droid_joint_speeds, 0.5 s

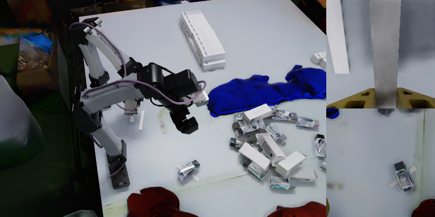R joints -12 76 97 -83 -6 -12, 276 -251 319, 48 0 -88, 3 -100 1, 94. L joints -49 83 46 -56 -1 58, 135 57 50, -3 5 -100, -95 30 5, 15. Camera 38 -748 1086, 18 58 -80, 96 -29 0

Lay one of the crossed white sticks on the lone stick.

[0.00, 0.00, 0.00, 0.00, 0.00, 0.00, 0.00, 0.00, 0.07, 0.02, 0.05, 0.00, 0.03, 0.89]
